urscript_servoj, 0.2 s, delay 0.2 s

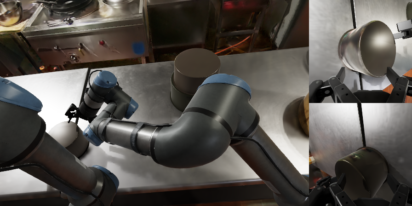R joints -29 -137 -72 -30 117 67, 426 444 104, -17 62 -77, -4 -78 -62, 88. L joints -17 -97 -116 -87 67 75, 327 562 106, 24 -57 -79, -1 -81 58, 88. Camera -18 -7 827, 61 12 -78, 7 -99 -10
servoj([-0.5046, -2.3994, -1.2510, -0.5188, 2.0364, 1.1677]) # right
rq_move(0) # right
servoj([-0.3007, -1.7000, -2.0263, -1.5187, 1.1634, 1.3015]) # left
rq_move(0) # left

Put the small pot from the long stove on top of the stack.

servoj([-0.5015, -2.4092, -1.2387, -0.5230, 2.0348, 1.1708]) # right
servoj([-0.2978, -1.7071, -2.0255, -1.5230, 1.1590, 1.3192]) # left
